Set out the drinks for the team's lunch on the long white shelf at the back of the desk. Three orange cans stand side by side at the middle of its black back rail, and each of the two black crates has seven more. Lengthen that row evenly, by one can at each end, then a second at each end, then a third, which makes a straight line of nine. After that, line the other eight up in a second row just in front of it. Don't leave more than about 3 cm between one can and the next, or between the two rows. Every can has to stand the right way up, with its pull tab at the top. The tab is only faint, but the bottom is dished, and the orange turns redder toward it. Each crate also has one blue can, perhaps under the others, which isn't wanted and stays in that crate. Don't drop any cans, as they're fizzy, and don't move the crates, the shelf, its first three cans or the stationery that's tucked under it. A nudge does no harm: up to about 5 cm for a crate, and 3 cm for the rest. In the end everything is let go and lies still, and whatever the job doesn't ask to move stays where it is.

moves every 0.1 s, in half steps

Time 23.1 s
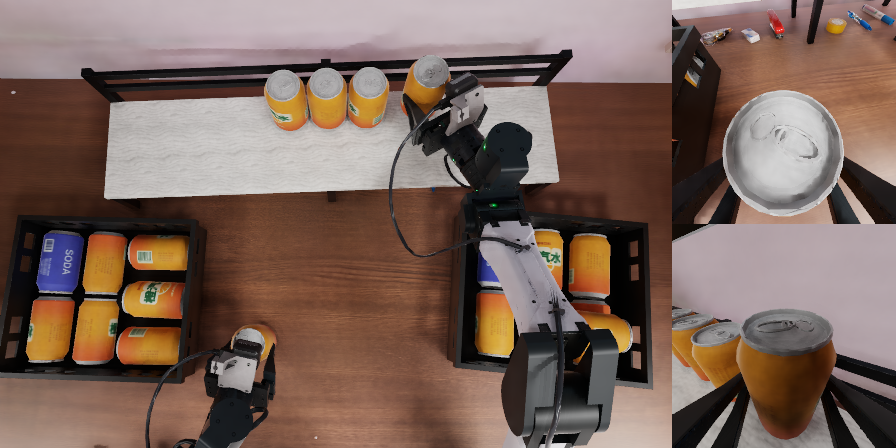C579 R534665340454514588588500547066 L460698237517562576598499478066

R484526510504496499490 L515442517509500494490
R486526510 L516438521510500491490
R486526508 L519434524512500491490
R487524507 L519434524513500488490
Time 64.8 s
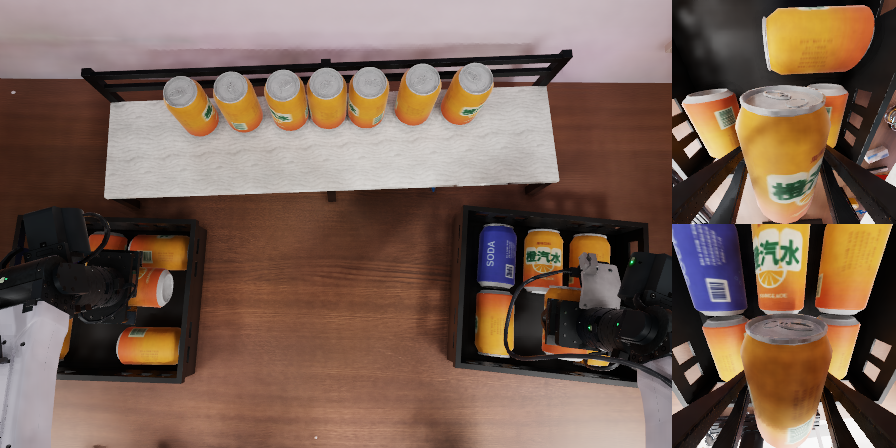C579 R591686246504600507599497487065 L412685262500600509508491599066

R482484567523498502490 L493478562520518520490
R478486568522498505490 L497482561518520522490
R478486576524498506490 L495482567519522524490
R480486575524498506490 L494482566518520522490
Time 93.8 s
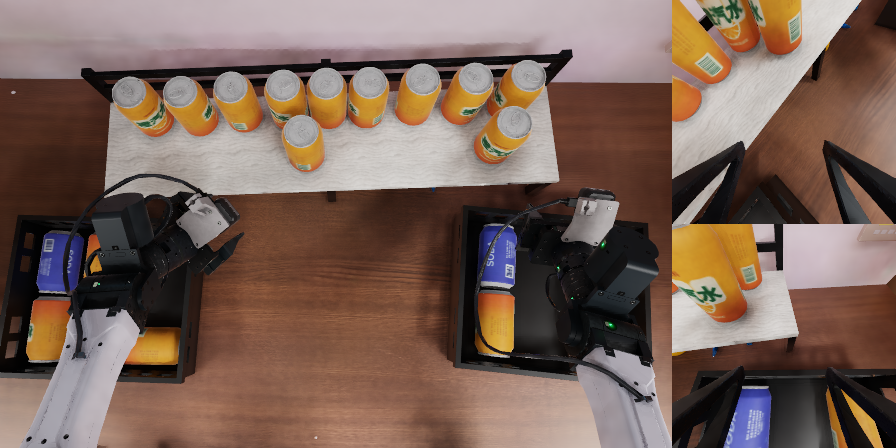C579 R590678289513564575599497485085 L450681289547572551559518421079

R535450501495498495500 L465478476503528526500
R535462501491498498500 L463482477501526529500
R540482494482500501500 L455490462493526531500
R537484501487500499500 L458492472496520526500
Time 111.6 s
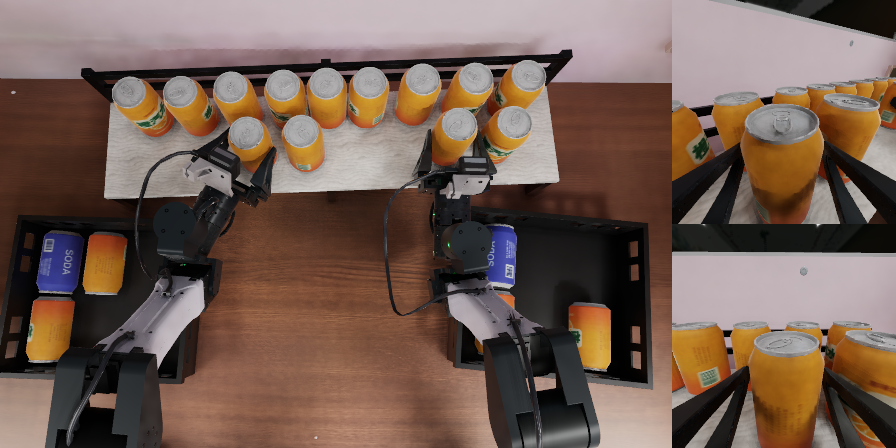C579 R547667321505487599600500495074 L464667320547501588588499453075

L501496502
R502496499 L501494502
R502494499 L501494502
R500490485 L496490491
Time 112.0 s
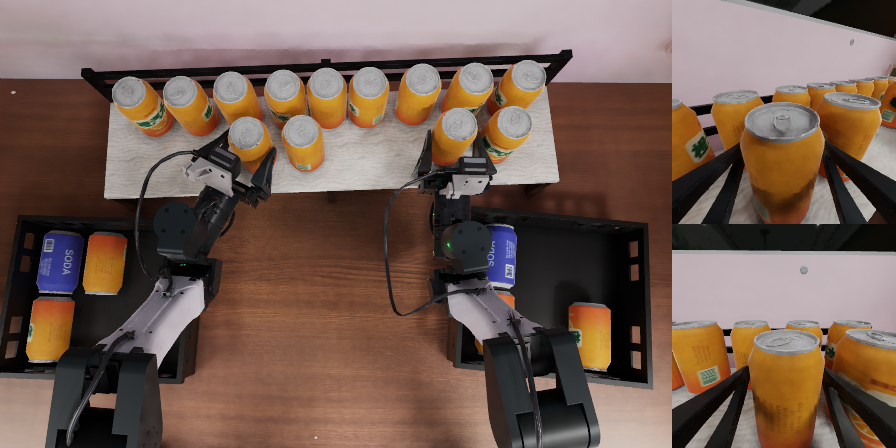C579 R547668321505488599600500495074 L464667320547501588588499453075

R499484471504500499500 L489486480
R494476446 L479482466504500501500
R491454426511500501500 L469472459508500500500
R492442444513502501500 L475472469508500500500
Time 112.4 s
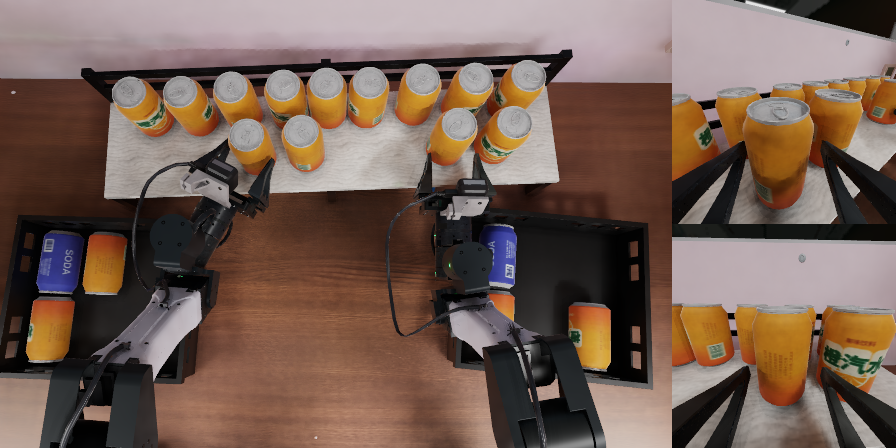C579 R547672312505492600600499495074 L463667315548501588588499452075

R492444444507502502500 L467474461
R500458436499502502500 L459476447505498503500
R518468442488504503500 L444482434502494506500
R529470461481506505500 L439484431500492508500
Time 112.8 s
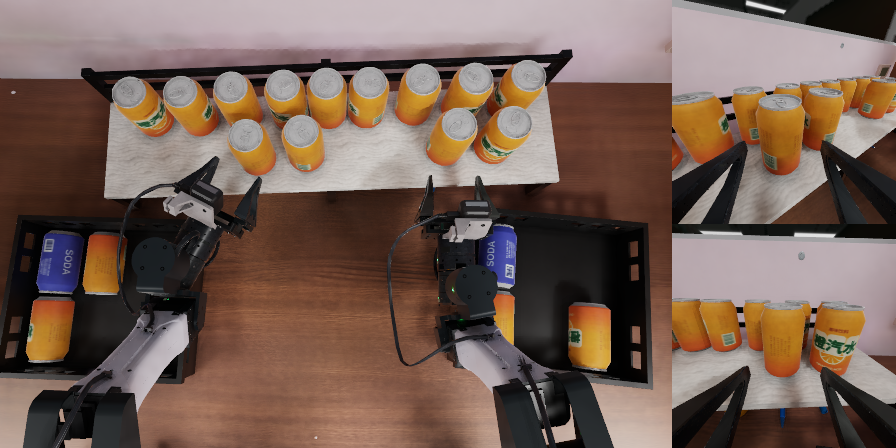C579 R548673303505502600600498495074 L458665305547502588588499453075

R528466480489506505500 L452488450502494506500
R531446498494504508511 L451502453496492509504
R538442513490504509511 L445518448490490511500
R536430520494504510506 L446514450492490510500
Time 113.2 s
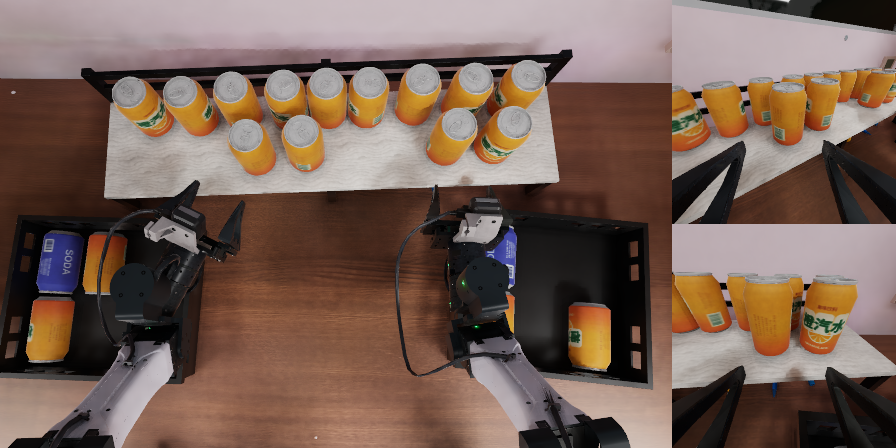C579 R553677300508521597600498493085 L451667296543509590590500457078

R527414518499502511500 L440508453495488514500
R523420510492500510500 L436516451494486516500
R520428505494500510500 L441516455496488516500
R520426497494500510500 L440516453496488516500
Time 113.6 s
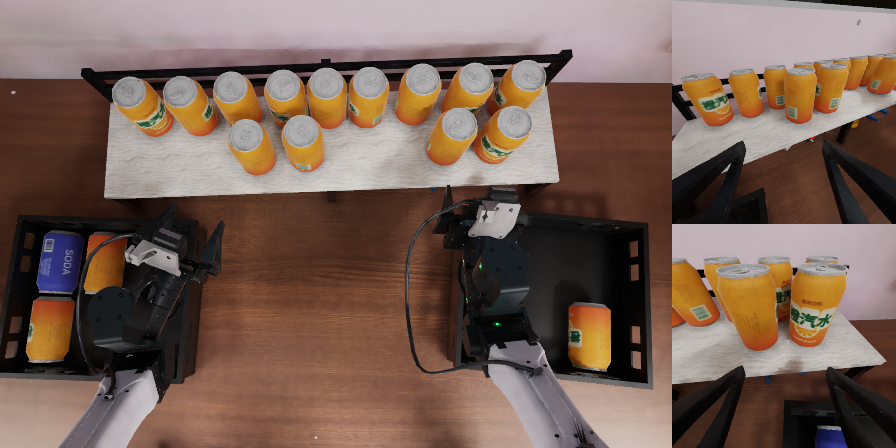C579 R557677299508538592600500491085 L442669288536516592593504463078

R519432487490498509500 L437520450492486518500
R518430489494498510500 L443518455494486516500
R516424483496498509500 L441514455496486517500
R515432471490498509500 L436522451492486518500
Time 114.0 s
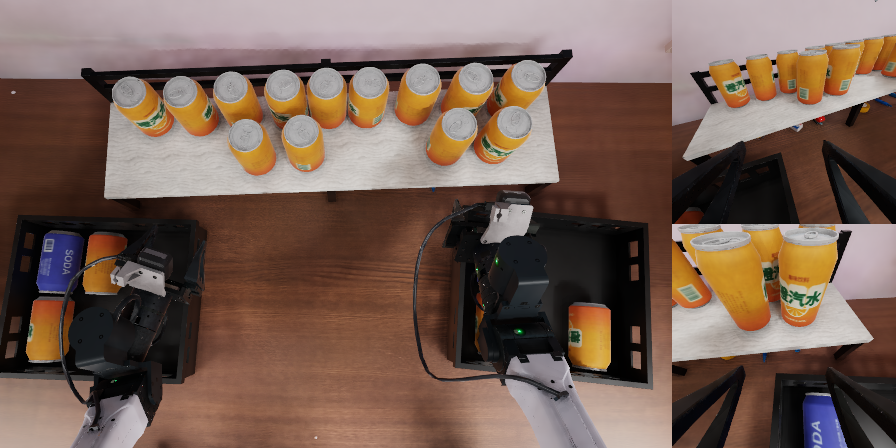C579 R560679291507555583600501491085 L433673281528524593595509469078

R514432476494498508500 L440522453492486517500
R516428473496498507500 L442518453494488518500
R516436465490498509500 L441522449492488518500
R513438470494498508500 L447520454494488516500
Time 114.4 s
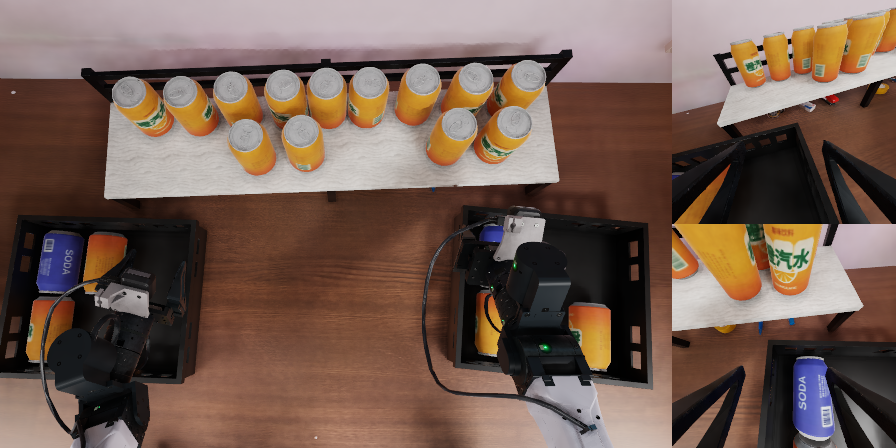C579 R563680281505570572599503490085 L424677272519531593596514476078

R513434470493498506500 L447520454494488518500
R514440459489496507500 L443526449490488519500
R515440469493496506500 L449526453492488517500
R515440469495496503500 L449522453492490518500
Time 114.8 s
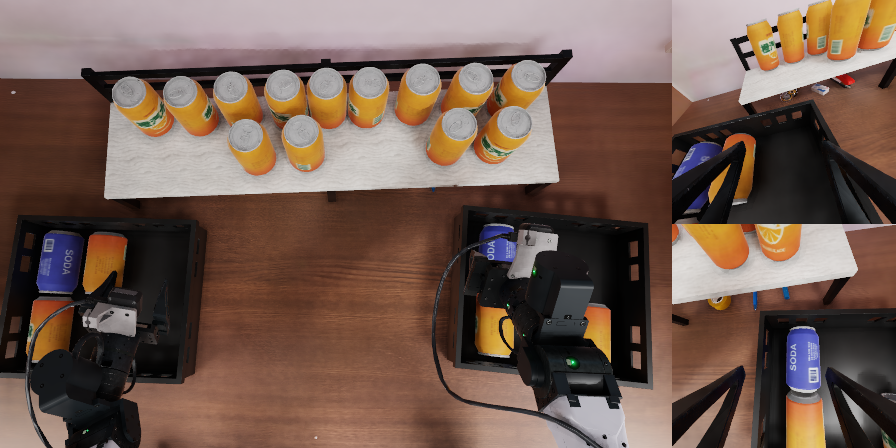C579 R565680270503581558599505488085 L415680265509537592596520482078

R513448462489494505500 L443528449490488517500
R512450468493494504500 L451524453492490517500
R514450467493494504500 L451526453492490517500
R516454457486492504500 L447530448490490517500
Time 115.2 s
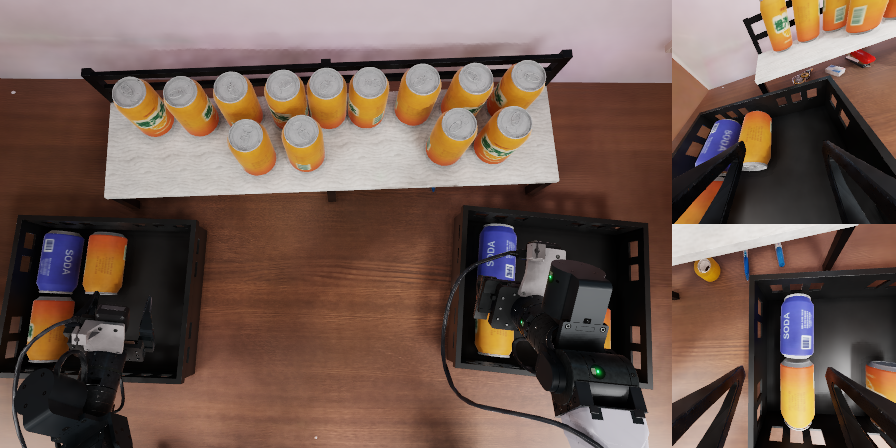C579 R567681260500590544599506487085 L408684258500542591596526488078

R514454467492492502500 L453528454491492515500
R515460471492492502500 L456530466491492515500
R515468461485492504500 L453536471491492515500
R513472472490494503500 L460536475490494511500
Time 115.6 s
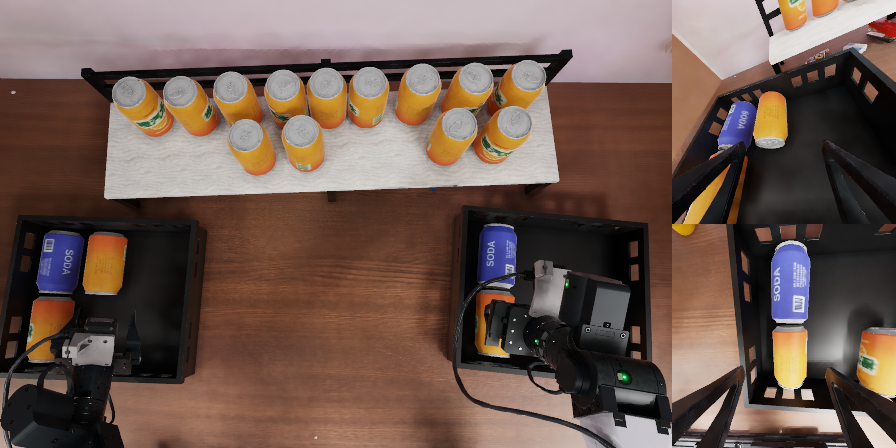C579 R569682247496597524599507487085 L399688251490546588594533493078

R511486487497494503500 L467534486492494508500
R506500492497494503500 L472524495494496508500
R505510488492494502500 L472522497493494506500
R503516487490494503500 L470518497496492507500
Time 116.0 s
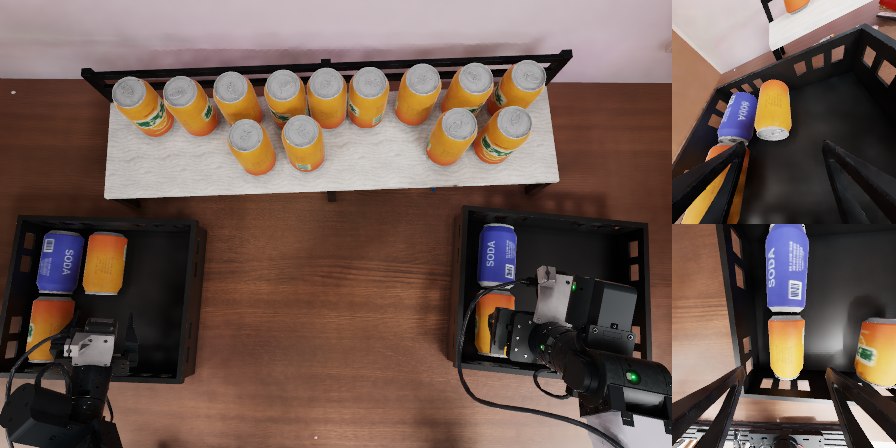C579 R570683244495598519599507487085 L396692251488548587593536493078

R502520485490494503500 L467510500498492509500
R502520491494496502500 L469512502497492505500
R501520498 L474512505497494503500
R502520499 L473508509499494504500
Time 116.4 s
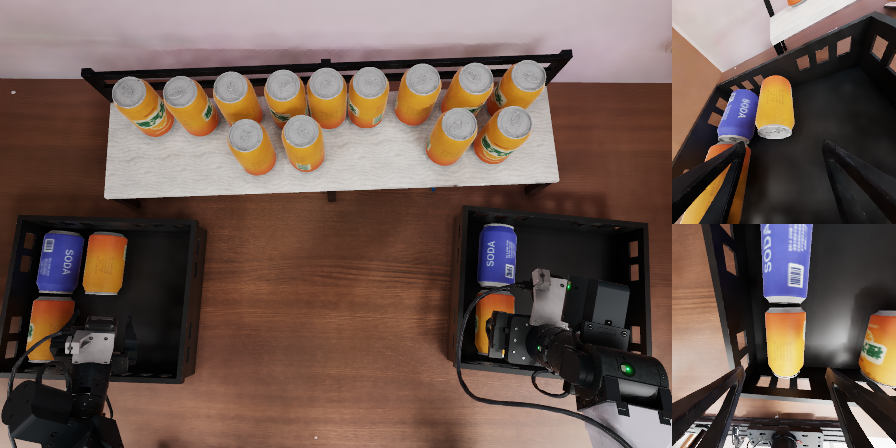C579 R570687242494599515599508488085 L395694251487549586593537493078

R502518506 L474504513499494504500
R502516508 L475502515499494504500
R503514510 L474498519500494506500
R502510508 L475494517502494506500
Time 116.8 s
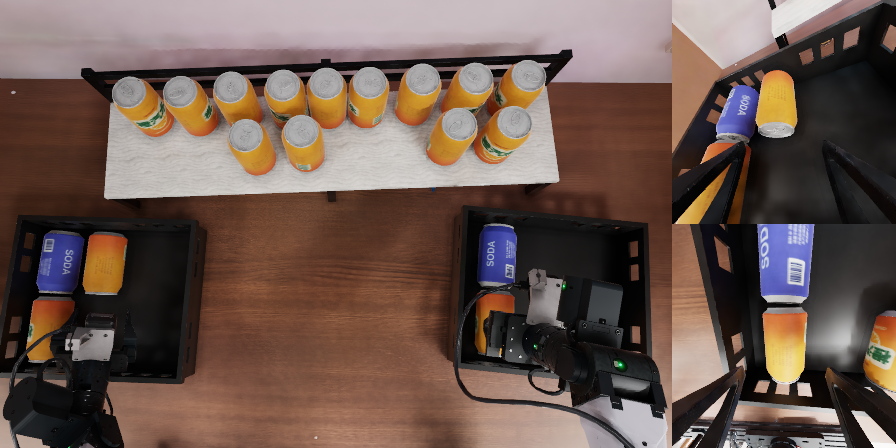C579 R570689242494599514599508488085 L393696252485550586593537494078

R502504506 L479492514501496504500
R502500506 L482492511
R502500508 L482492511
R502500508 L482492511
R502500508 L484492510
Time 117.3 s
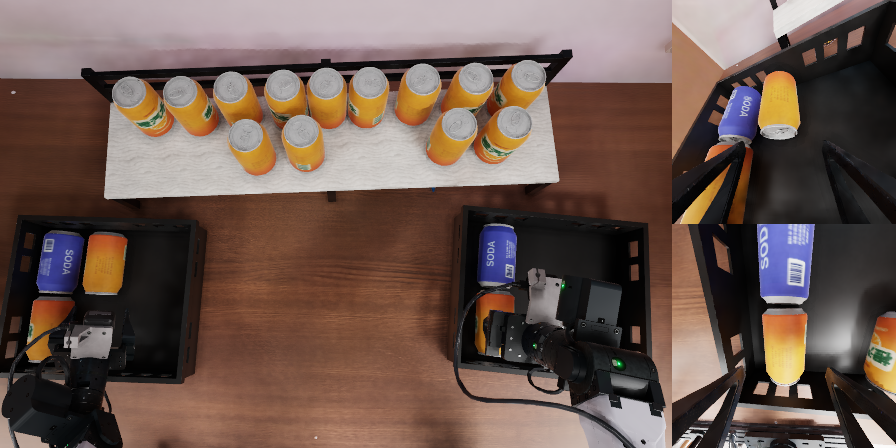C579 R570690242494599515599508488085 L392695253485549586592538495078

R501500504 L486494508
L493498504
L494500502
hold
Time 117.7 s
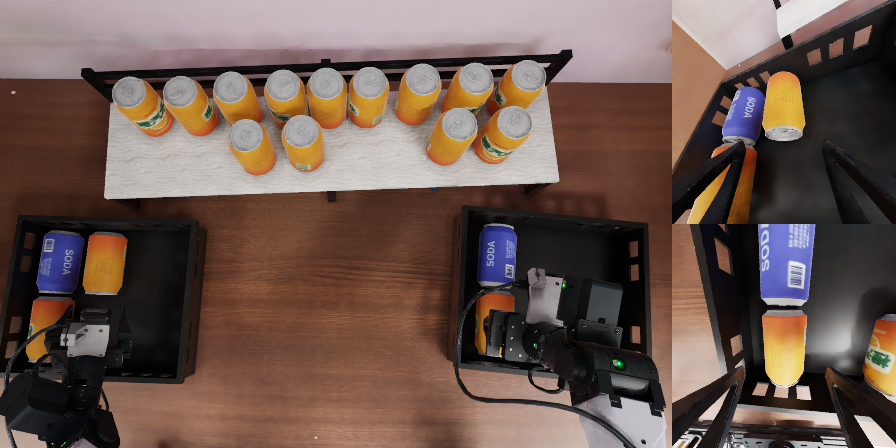C579 R570690242494599515599507489085 L391695253484549585592539495078

hold
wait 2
R498508499 L497498513502500501500
R497518497502500499500 L492498527505500503500
R493536498 L493510545504502501500
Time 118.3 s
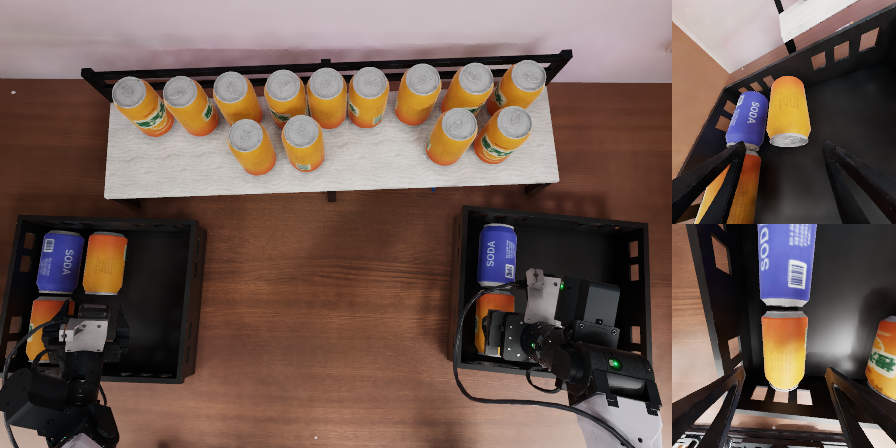C579 R570692243494598517599508489085 L390694257483546587591542496078

R491548496501498502500 L494524555503502497500
R489556499 L496536563
R486562502 L494542566500498494500
R488554503498498501500 L494538555498498494500
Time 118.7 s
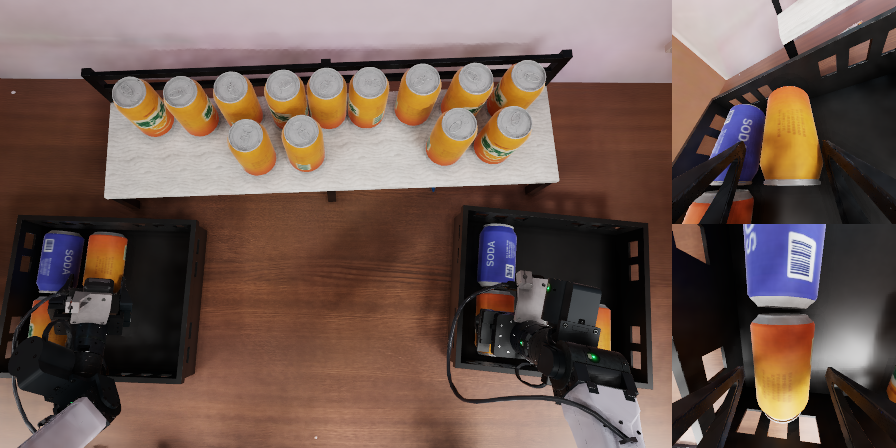C579 R570702243494598518599508489085 L388699268485545588591542495078

R491544504 L495536543496496493500
R493526504 L496524526497496495500
R495512503500500500500 L500516515
R494504502 L501510504
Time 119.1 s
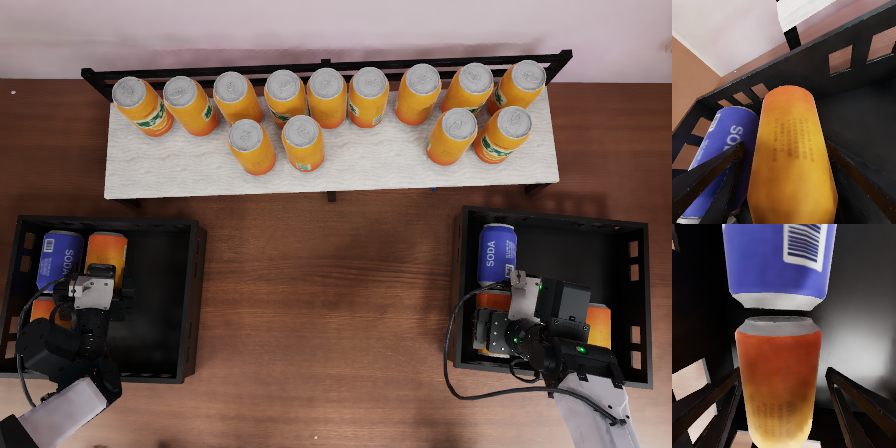C579 R570707244494598517599508489085 L387702273484546587591540496078

R494500502 L504506501
R494500502 L504504499
R494498502 L506504500
R494498502 L504504499
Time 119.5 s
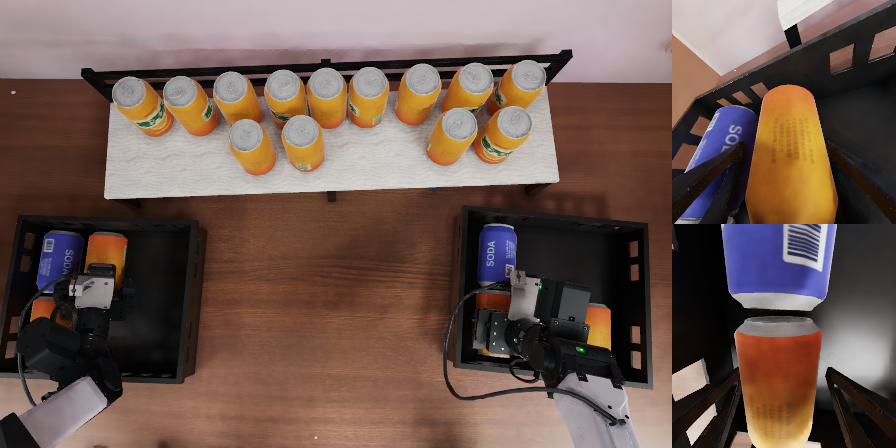C579 R570707244494598517599508489085 L387703273484546587592540496078

R494498502 L504504499
R494498502500500500460 L501504498499500498460
R496498501500500500460 L501504498500500500460
R498498501500502500460 L501502498500500500460
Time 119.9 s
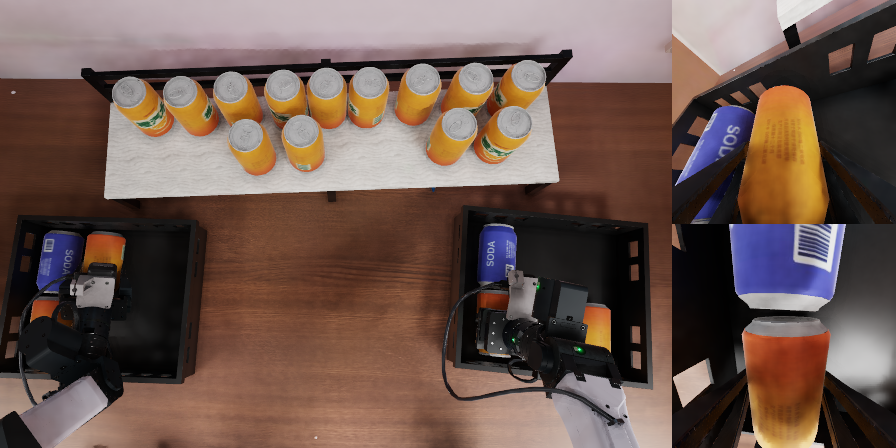C579 R569707244493598517599509490066 L387703273484546587592539496066

R502500499501502498460 L501502498500500500460
R502500499501502498460 L501502498500500500460
hold
hold
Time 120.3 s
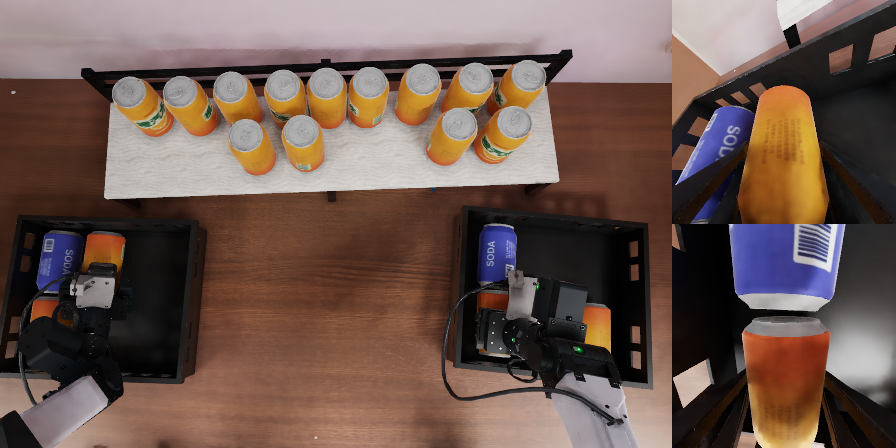C579 R569707244493598517599509489066 L387703273484546587592540496066

R501480502 L501486498
R500460506503500497490 L500468500
R498434507508500498490 L500442500
R497410513512500497490 L499418502
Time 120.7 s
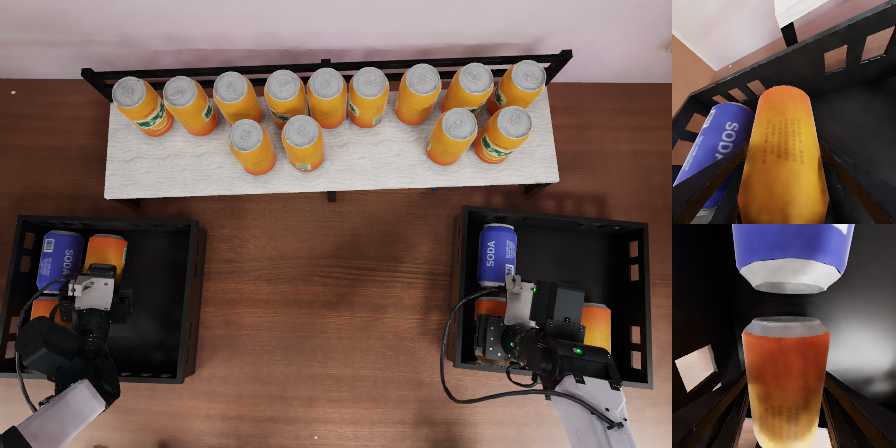C579 R568705240492599512599509489066 L389702271486551585593536494066

R499394527517500495490 L494398510510500508490
R498392525517500495490 L489376520516502512490
R502414524515500496490 L484380525520502513490
R504434522514502496490 L483392529522502513490
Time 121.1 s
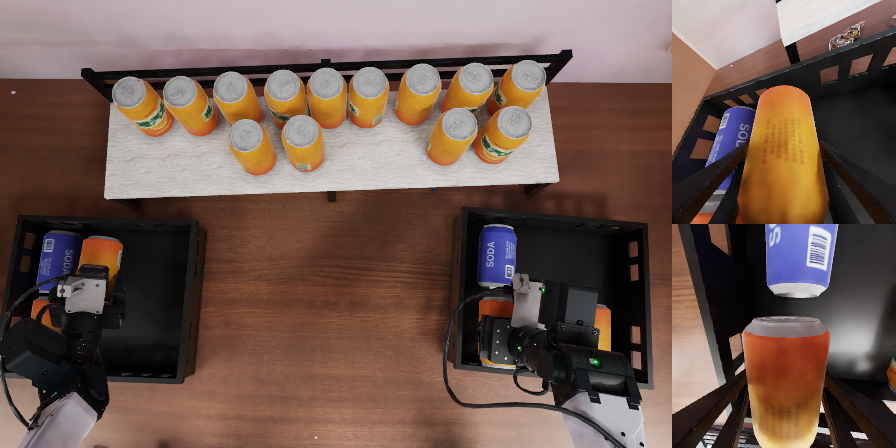C579 R567695240492599513599509489066 L389695270486553584594535494066

R506450521514500496490 L484414527520502511490
R506456523514500496490 L489432521515502511490
R506458523513500495490 L489434521515502511490
R506458523513500495490 L487432522517502510490
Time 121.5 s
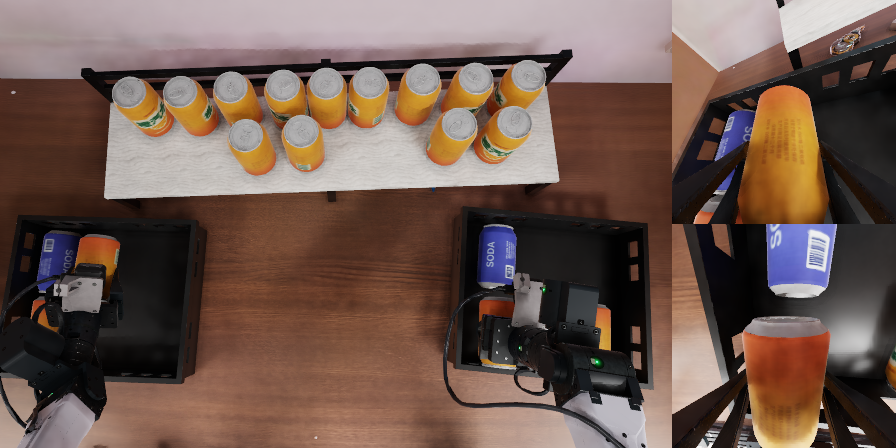C579 R566694240492599513599509489066 L389694270485553583594535494066

R508458523514500496490 L488430524517502510490
R508458523514500496490 L488430524517502510490
R507464521514500496490 L489440521515502511490
R506476515510500497490 L495464512510502506490
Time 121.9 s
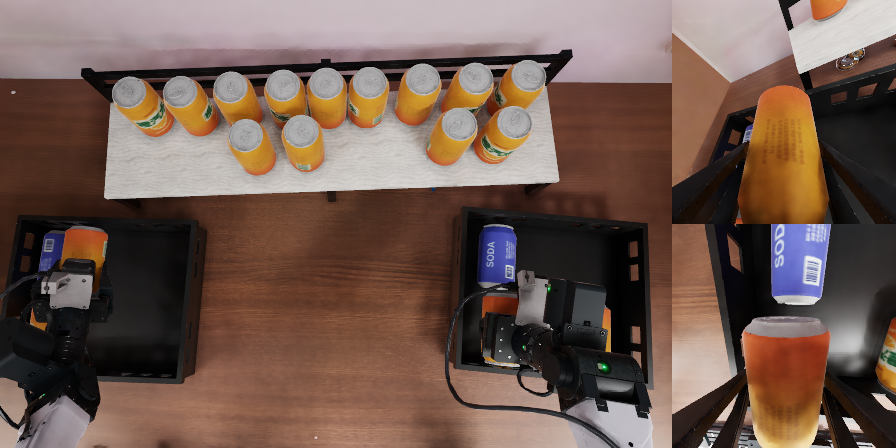C579 R567690242493598517599509489066 L387686272483547587592539496066

R504488507 L501490504
R502498501
hold
hold
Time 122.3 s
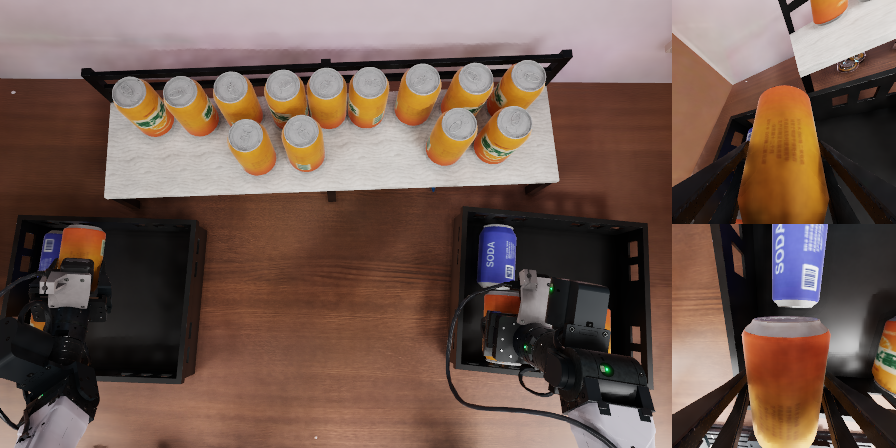C579 R567689243494598518599508489066 L387685273483546587592540497066

hold
hold
hold
hold
L510494499496500499490
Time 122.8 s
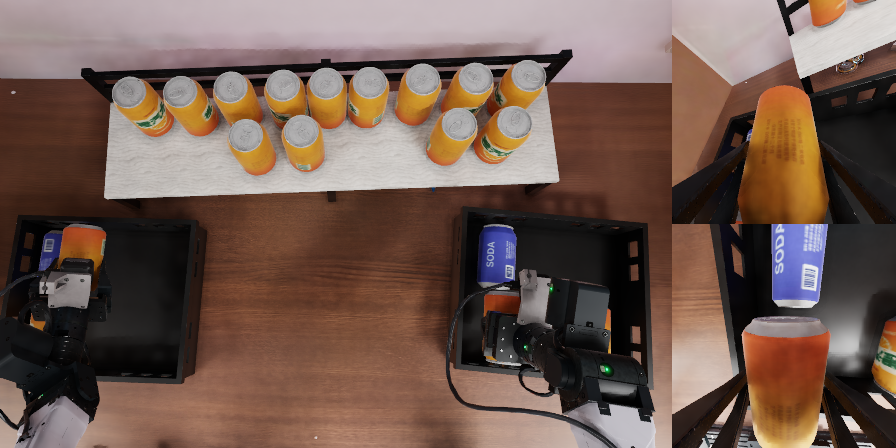C579 R567689243494598518599508489066 L388685273484546587592539496066

L518486499494498500490
L539476492483496496490
L550464487476490496490
R496490501500502500490 L556458485472486497490
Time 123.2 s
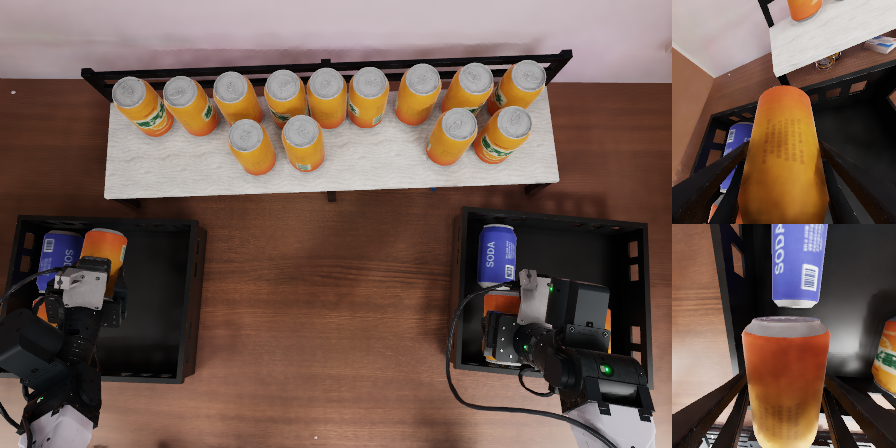C579 R567689243494598518599508489066 L398684270489559580594533488066

R492482500501504498490 L554454486471482499490
R492480500 L532462490476482502490
R483478496501508498490 L529466486476480502490
R475478492499512498490 L536468480469478500490
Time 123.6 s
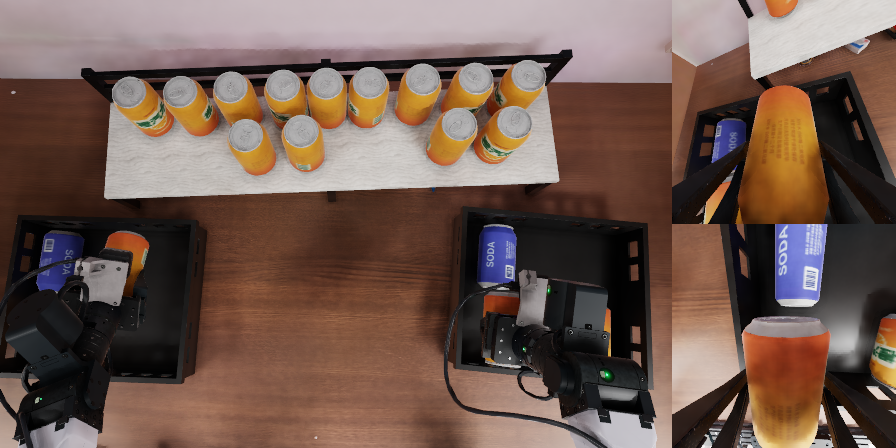C579 R565686242495598518599507488066 L409680267490573567595527485066

R477480491499512498490 L532472481473480501490
R468476488499518498490 L535468485473480501490
R458470480498524499490 L538472478465478501490
R467478486499522498490 L523482484474480503490
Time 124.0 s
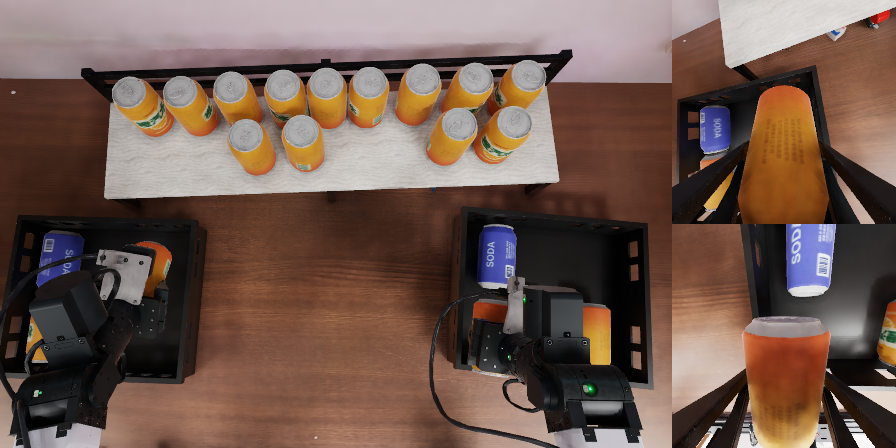C579 R560683239497599516599506484066 L419676263491584553596521483066

R464482480499528498490 L523486486474480503490
R457488470497534497490 L532492471461478502490
R459490471498530499490 L529496476466482503490
R458496465499536498490 L533492483469480502490
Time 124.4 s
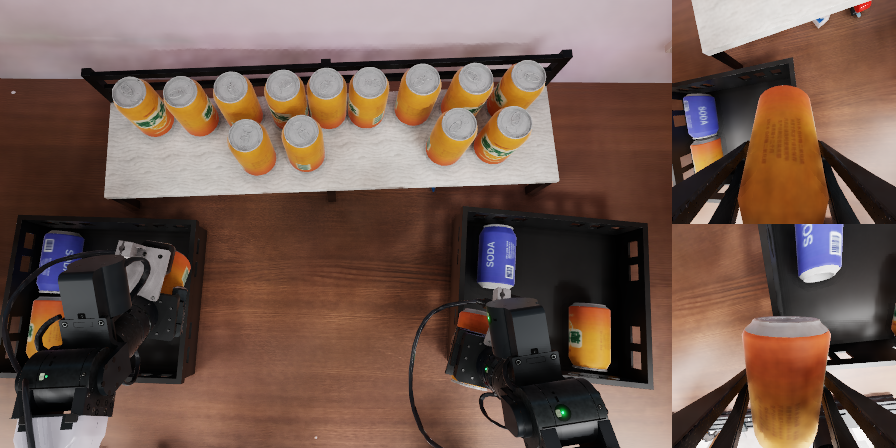C579 R552680235498599515597505475066 L428672259493592539598514484066

R454504456497540495490 L536494472461478502490
R465510460495534495490 L526502475466482505490
R468520455494538493490 L529508478466482503490
R467528444494542491490 L537512468459482500490
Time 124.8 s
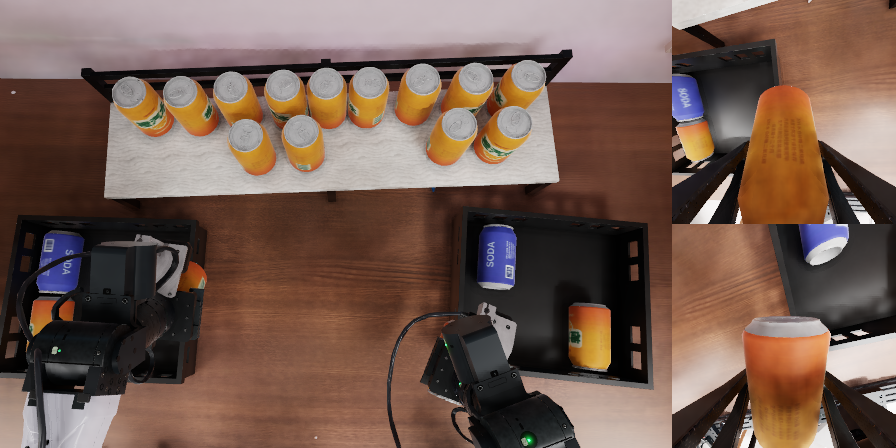C579 R544678231501599516593505463066 L435669255494597522599509488066

R477530450494534491490 L528516474468486502490
R479538450494540491490 L533526475465486501490
R476544448495544489490 L536530462454484499490
R469560446498546492490 L544542454446484498490
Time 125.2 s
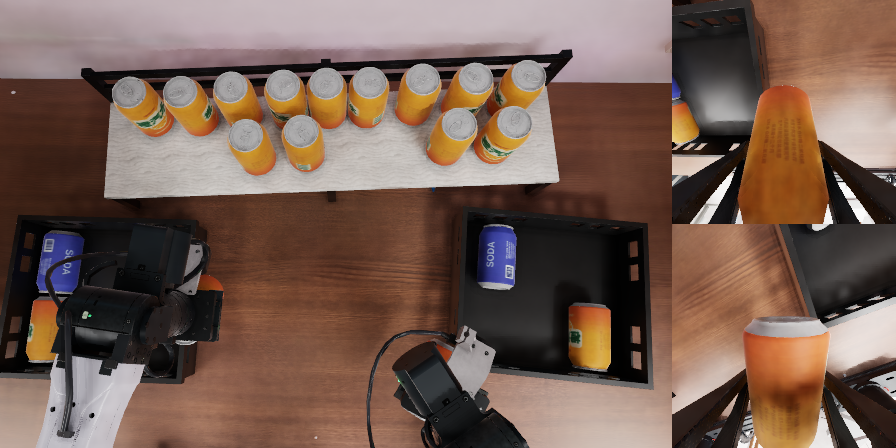C579 R535680223504599516587504451066 L442670251496600503600505491066

R473574453498550494490 L546552453444484498490
R487586458498550492490 L540558448442484499490
R497592457495548489490 L537562445440484499490
R512598460492544486490 L532570440442484499490
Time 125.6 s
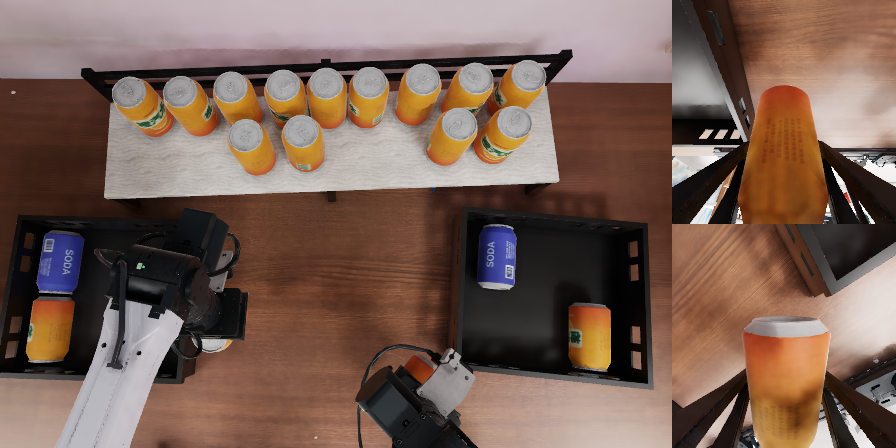C579 R528691216504599515575507434066 L451678244501597474600499499066

R522594463492538486490 L528572439446486499490
R527576470494528485490 L520560441453490502490
R530564474494520485490 L510564444457492503490
R529558478494514485490 L506564451464494503490
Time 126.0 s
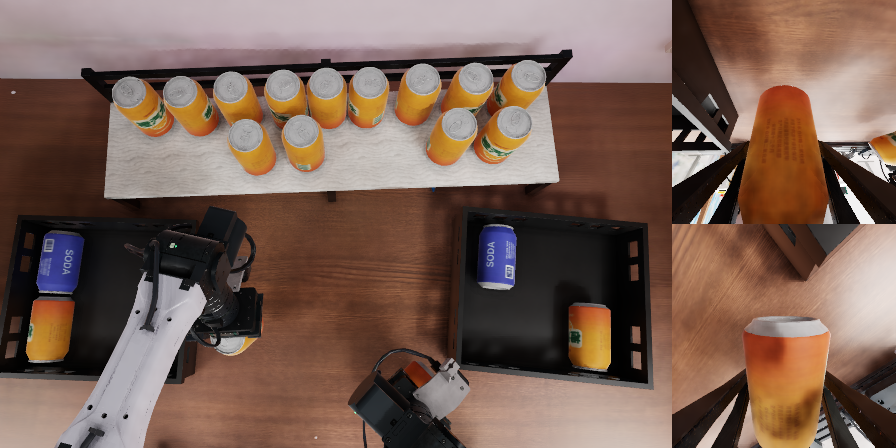C579 R527699214506599513566506425066 L456686241506592462600495504066

R529556478494510485490 L501562454468496504490
R530548480494508485490 L496550453470498506490
R530544480494506485490 L492544454473500507490
R528540480494504485490 L490542455473500507490
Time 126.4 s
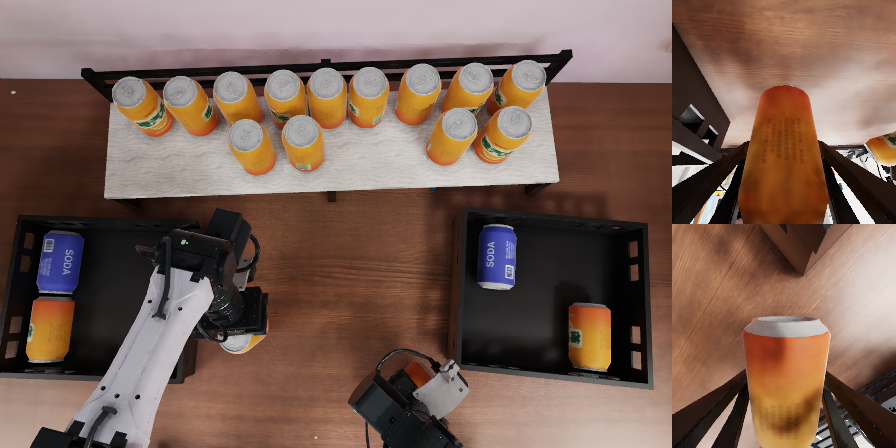C579 R528702213507599513563506423066 L457691241508591460600494506066

R528542480494504485490 L488542454473500509490
R528540480494504485490 L487540452473500509490
R530540480494504485490 L486538452473502509490
R530540480492502486490 L487538456475502508490
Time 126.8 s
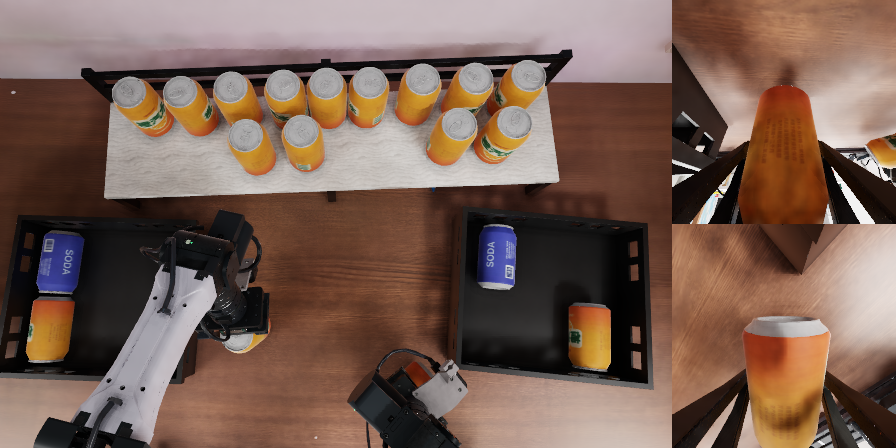C579 R528704213507599512562506422066 L457694241508591459600494506066

R528540480492502486490 L485538456477502508490
R528536480492502486490 L485532456477502508490
R528534480495502487490 L484528453475502508490
R528532480495502487490 L484524455475502508490
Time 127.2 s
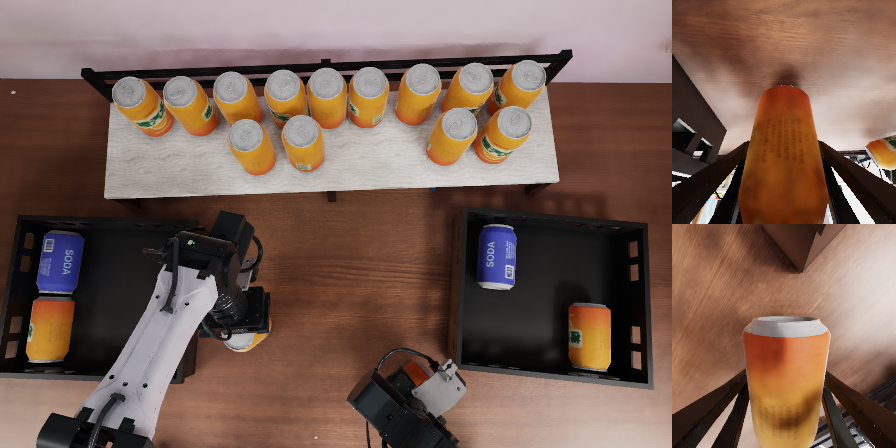C579 R528705213507599512562505422066 L457696242509591460600493506066

R529530478495502487490 L484524455475502508490
R528528480495502487490 L484524455475502508490
R528528480495500487490 L484524455475502508490
R523522486495500489490 L486518460479502507490
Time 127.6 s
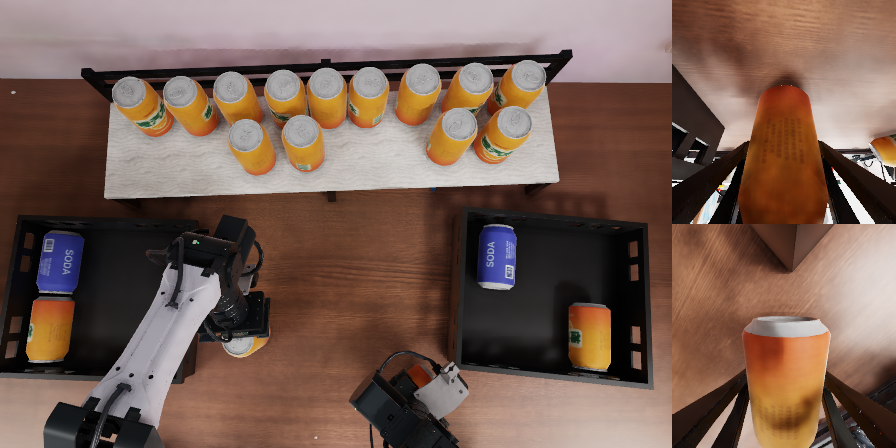C579 R530707211510599510562502422066 L456698238507588454600495507066

R514512492498500492490 L490508476487502505490
R509508496 L493506489493502504490
R507508494 L494506493495500503490
R505506495 L495506497
